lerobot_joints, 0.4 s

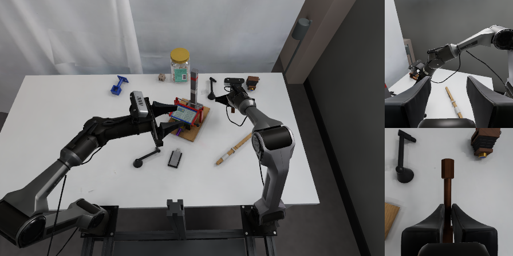R joints -3 115 -80 -27 34 37, 488 -237 102, 53 -12 -84, -11 -99 7, 9. L joints -21 69 -54 -87 42 94, 233 3 373, 33 -93 -15, -94 -33 0, 52. Camera -142 -38 951, 50 -1 -87, -1 -100 1
{"right_j1.pos": -2.9, "right_j2.pos": 114.7, "right_j3.pos": -80.2, "right_j4.pos": -27.1, "right_j5.pos": 33.7, "right_j6.pos": 37.1, "right_grip.pos": 9, "left_j1.pos": -20.7, "left_j2.pos": 69.0, "left_j3.pos": -54.5, "left_j4.pos": -87.4, "left_j5.pos": 42.4, "left_j6.pos": 93.8, "left_grip.pos": 52}

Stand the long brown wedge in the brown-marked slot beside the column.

{"right_j1.pos": -3.6, "right_j2.pos": 102.7, "right_j3.pos": -66.4, "right_j4.pos": -42.8, "right_j5.pos": 15.8, "right_j6.pos": 40.1, "right_grip.pos": 0, "left_j1.pos": -20.7, "left_j2.pos": 69.0, "left_j3.pos": -54.5, "left_j4.pos": -87.4, "left_j5.pos": 42.4, "left_j6.pos": 93.8, "left_grip.pos": 52}
